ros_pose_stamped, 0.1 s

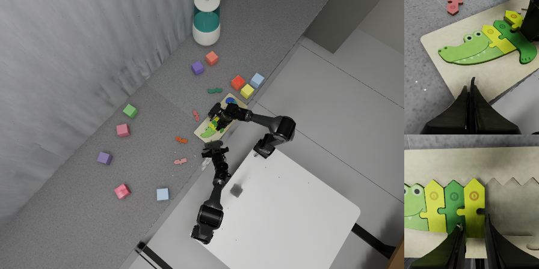R 265 -242 26, 18 1 -98, -3 -100 -2, 20. L 237 -109 17, 63 -45 -63, -61 -79 -5, 0. Camera 80 183 1365, 17 -22 -96, -79 -61 0
right_pose: {position: {x: 0.2646, y: -0.2415, z: 0.0261}, orientation: {x: -0.996, y: 0.018, z: -0.090, w: 0.006}}
right_gripper: {position: 0.0200}
left_pose: {position: {x: 0.2373, y: -0.1085, z: 0.0172}, orientation: {x: 0.851, y: -0.302, z: 0.414, w: 0.118}}
left_gripper: {position: 0.0000}

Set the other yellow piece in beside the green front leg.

right_pose: {position: {x: 0.2639, y: -0.2420, z: 0.0240}, orientation: {x: -0.996, y: 0.019, z: -0.088, w: 0.006}}
right_gripper: {position: 0.0142}
left_pose: {position: {x: 0.2374, y: -0.1072, z: 0.0151}, orientation: {x: 0.853, y: -0.300, z: 0.411, w: 0.113}}
